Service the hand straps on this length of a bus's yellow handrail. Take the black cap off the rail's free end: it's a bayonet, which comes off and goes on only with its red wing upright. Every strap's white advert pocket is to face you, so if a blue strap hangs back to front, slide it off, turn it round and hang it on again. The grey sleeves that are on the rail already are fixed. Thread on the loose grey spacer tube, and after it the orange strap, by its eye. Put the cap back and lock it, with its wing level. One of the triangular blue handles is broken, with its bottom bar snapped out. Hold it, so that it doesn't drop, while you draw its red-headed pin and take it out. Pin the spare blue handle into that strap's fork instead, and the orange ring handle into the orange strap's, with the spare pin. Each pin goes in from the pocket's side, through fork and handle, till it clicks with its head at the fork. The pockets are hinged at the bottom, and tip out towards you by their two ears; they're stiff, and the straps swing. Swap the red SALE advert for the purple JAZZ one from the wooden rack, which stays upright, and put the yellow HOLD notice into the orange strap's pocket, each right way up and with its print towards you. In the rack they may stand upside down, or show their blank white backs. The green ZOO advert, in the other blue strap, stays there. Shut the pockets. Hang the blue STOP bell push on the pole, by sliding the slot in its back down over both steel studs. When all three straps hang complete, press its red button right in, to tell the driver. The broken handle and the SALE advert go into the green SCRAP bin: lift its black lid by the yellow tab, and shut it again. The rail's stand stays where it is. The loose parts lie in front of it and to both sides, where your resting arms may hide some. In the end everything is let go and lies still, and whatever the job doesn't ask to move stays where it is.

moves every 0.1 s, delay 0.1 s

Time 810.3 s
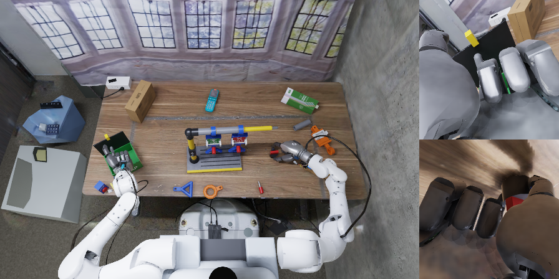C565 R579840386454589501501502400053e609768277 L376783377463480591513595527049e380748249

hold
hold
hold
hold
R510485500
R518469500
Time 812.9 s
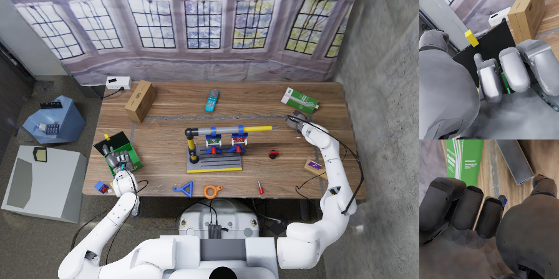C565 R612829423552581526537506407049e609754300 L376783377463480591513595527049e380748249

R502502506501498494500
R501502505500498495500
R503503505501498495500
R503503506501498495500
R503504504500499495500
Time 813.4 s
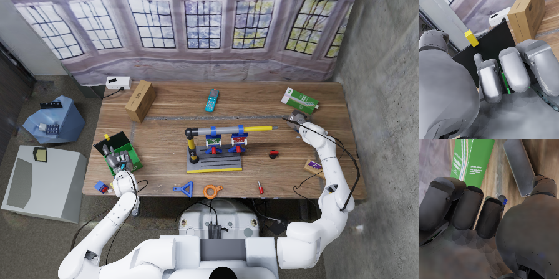C565 R615830426560575528540502408049e608754302 L376783377463480591513595527049e380748249

R502503505501499495500
R503502505501498495500
R502502503500499497500
R499501502
R498500502
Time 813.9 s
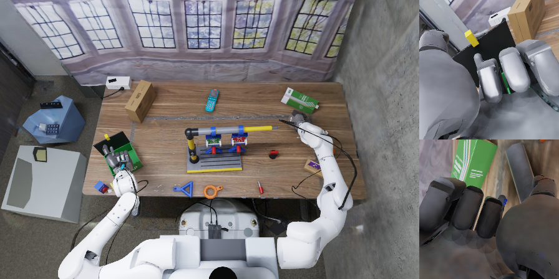C565 R617832427564571529541500409049e607754303 L376783377463480591513595527049e380748249

hold
hold
R498499501
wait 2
R503505502
R508510504
R513514504
R514514504
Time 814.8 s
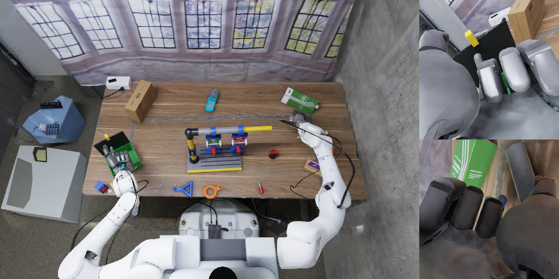C565 R619835428564571530542500409049e605754305 L376783377463480591513595527049e380748249

R513513505
R512512505
R508508503
R504503501500500500460
R501500500500499500460
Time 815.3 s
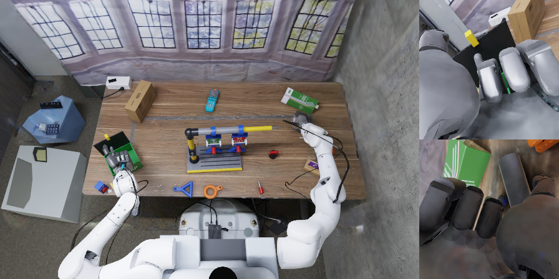C565 R624839430564571530542500409027e602753309 L376783377463480591513595527049e380748249

R500500500500500500476
R501500499500500500476
R501500499500500500476
R501487500
R500475500
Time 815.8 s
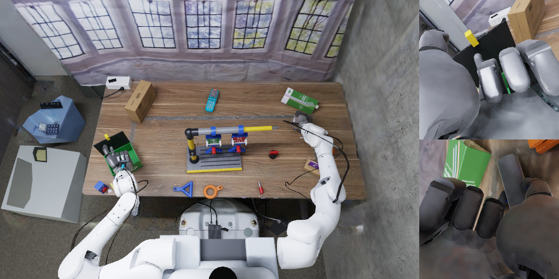C565 R623839430564571529542500409027e602753309 L376783377463480591513595527049e380748249

R501479502
R500491502
hold
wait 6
R493493497502501507490
R485486494504502515490
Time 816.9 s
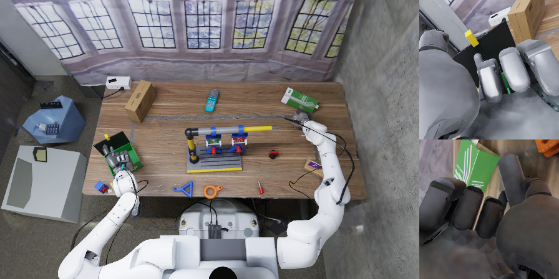C565 R623833430563572530542502409027e605752307 L376783377463480591513595527049e380748249

R485481492505502518490
R487481490505502518490
R487483488504502518490
R488484487504503519490
R489484486503503519490
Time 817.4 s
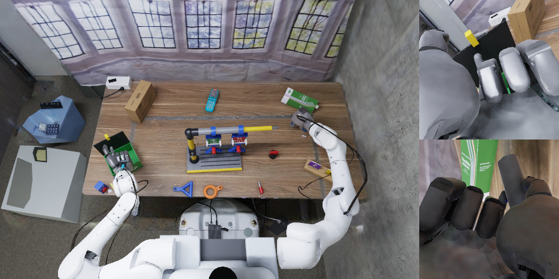C565 R613823426535587535533524409027e612753296 L376783377463480591513595527049e380748249

R489485485502504518490
R489485485502504518490
R489486486501504518490
R490487486501504518490
R489485487501504518490
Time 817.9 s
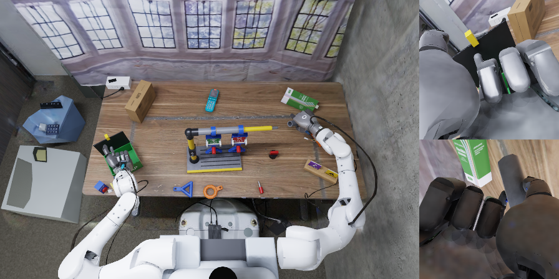C565 R606815420509592537518535408027e615755288 L376783377463480591513595527049e380748249

R489485487501504518490
R490485488501505519490
R490486488500505519490
R489487487500504518490
R489486488500504518490
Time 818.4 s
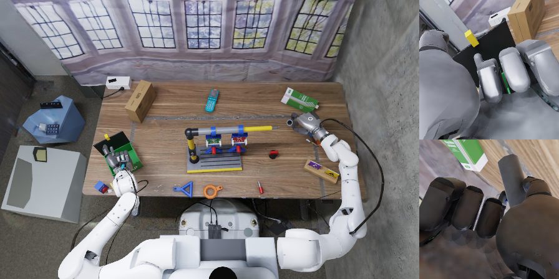C565 R599805414478589540496540408027e616759279 L376783377463480591513595527049e380748249

R490487488500504519490
R492488488500504519490e500506485
R492488488499504519490e500506484
R493489489499504518490
R493489489499504519490
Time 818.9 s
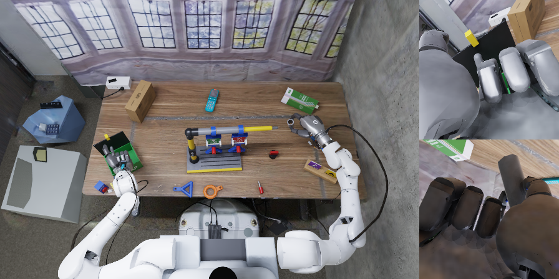C565 R595798409454578542478536409027e615763273 L376783377463480591513595527049e380748249

R494489489499504519490
R494489489498504519490
R494488489498503519490
R494488490499503518490
R495488490498503518490
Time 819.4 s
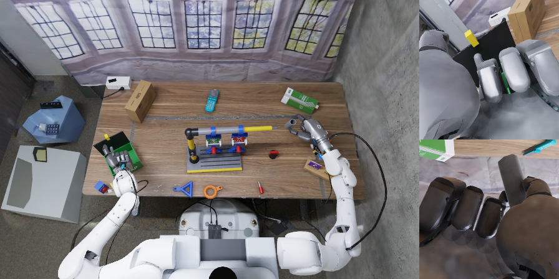C565 R591791404433559544462524411027e612768266 L376783377463480591513595527049e380748249

R495488490498503519490
R495488490498503519490
R495489490497502519490
R495489489497501519490
R496489490497501519490
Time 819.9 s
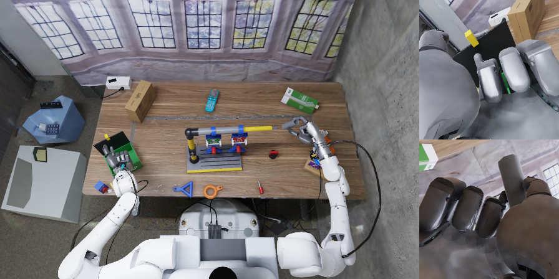C565 R588783400418535546453506412027e607773259 L376783377463480591513595527049e380748249

R496489490497501519490
R496489490497501519490
R496489490497500519490
R496489490497499519490
R496489490496499519490
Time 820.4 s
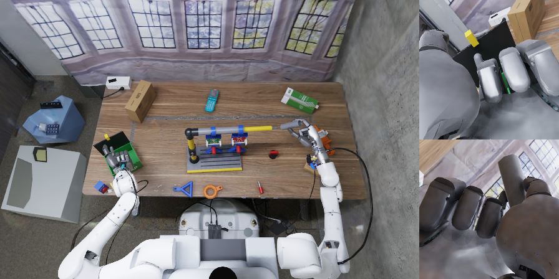C565 R586776394411503545455484412027e602777252 L376783377463480591513595527049e380748249

R496489491496499519490
R496489491497498519490
R496489491497498519490
R497489491496497519490e496501489
R496489491496497518490e497500489
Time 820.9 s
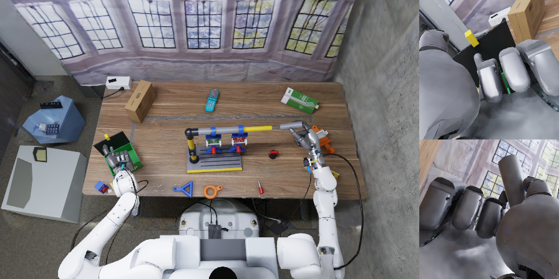C565 R585770390413474543467464412027e598779247 L376783377463480591513595527049e380748249

R495490491496496517490
R495490490496496518490
R496489490496495518490
R495489490496495518490
R495489490496495518490
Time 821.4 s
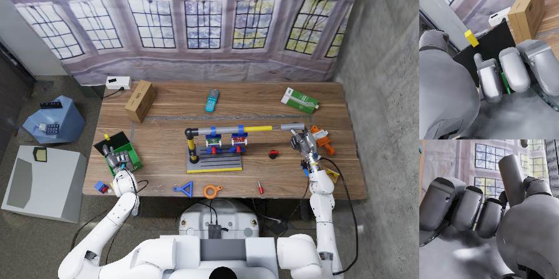C565 R583764386421452539486452413027e597780243 L376783377463480591513595527049e380748249

R495489489497494518490
R497494493498496510490
R499499498
hold
hold
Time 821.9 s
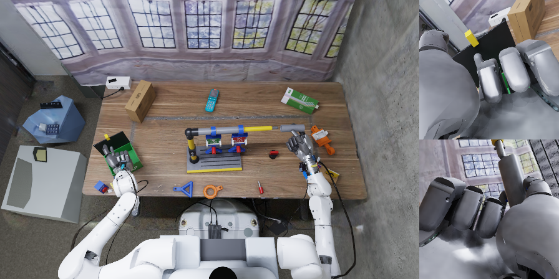C565 R581761383429439536501448415027e595780241 L376783377463480591513595527049e380748249

hold
R498501503
R496502505498499499490
R494502506498498499490
R496501504
R495500502
R493501501
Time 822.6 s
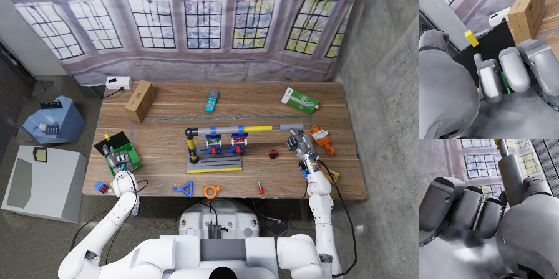C565 R580761384428440536502447415027e596780242 L376783377463480591513595527049e380748249

R493501500
R492500500
R492500500
R492500500
R493500499
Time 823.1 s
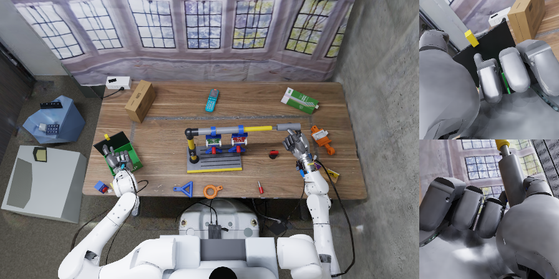C565 R577761385428440536502447416027e595780241 L376783377463480591513595527049e380748249

R492501499
R493501500
R492501500
R492500500
R492500499
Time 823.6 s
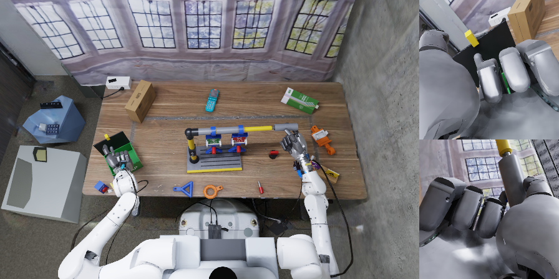C565 R574761385428440536502446416027e594781241 L376783377463480591513595527049e380748249

R493500499
R492501500
R492501500
R492500499
R492500499
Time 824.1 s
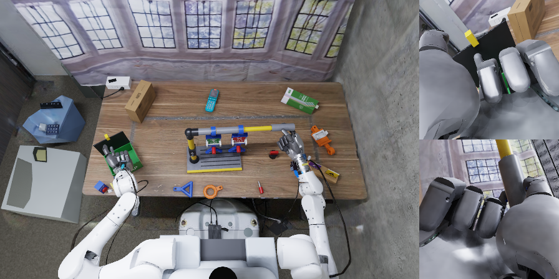C565 R571762385428440536502446416027e593781241 L376783377463480591513595527049e380748249

R493500500
R492501500
R492500500
R492500499
R493500499
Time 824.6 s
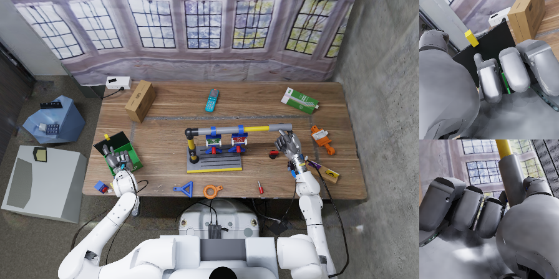C565 R568761384428440536502446416027e592782240 L376783377463480591513595527049e380748249

R492500500
R493500500
R495500500
R498500500
hold
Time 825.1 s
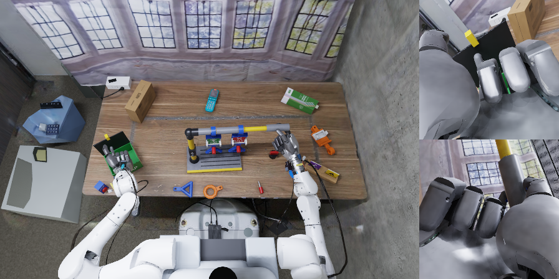C565 R566762384428440536502446416027e590782240 L376783377463480591513595527049e380748249

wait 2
R487500499
R475500499
R467500498
R467500498
R468500498
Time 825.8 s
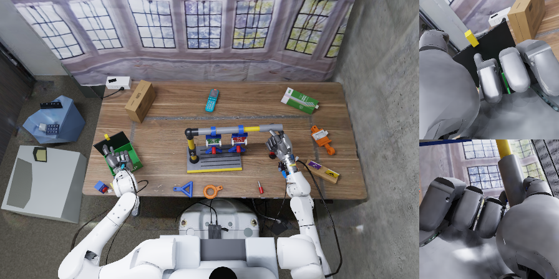C565 R557761384428441537501447416027e588784240 L376783377463480591513595527049e380748249

R467500498
R467500498
R467500498
R478500499499498500522
R491500500499499501522
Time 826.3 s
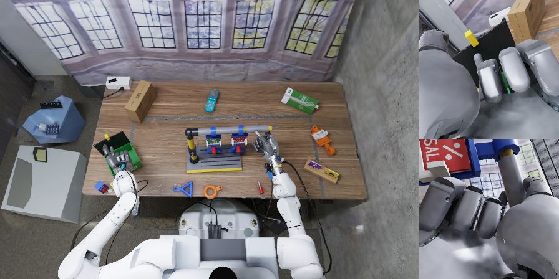C565 R541762384428441536502446416027e582786240 L376783377463480591513595527049e380748249

R499500500500500500517
hold
hold
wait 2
R510509495
R521519490500500498500
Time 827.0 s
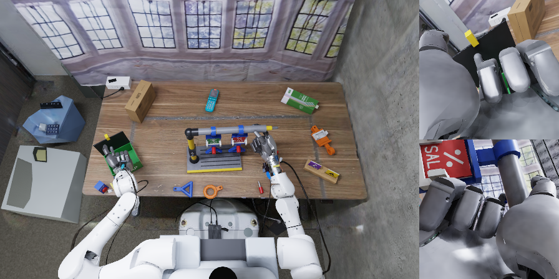C565 R541761383428440535503447415043e583785239 L376783377463480591513595527049e380748249

R525523491499501497500
R524524493498501491500
R524525492499500486500
R526527496498500482500
R526528501497500480500
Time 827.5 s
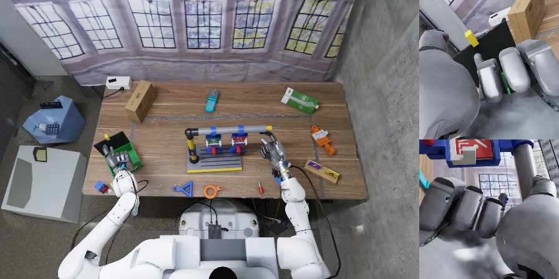C565 R551772379420452536495446416043e588782236 L376783377463480591513595527049e380748249

R526526508497501480500
R527525513497501481500
R519516511498501488500
R520512514498501489500
R522516517497501485500
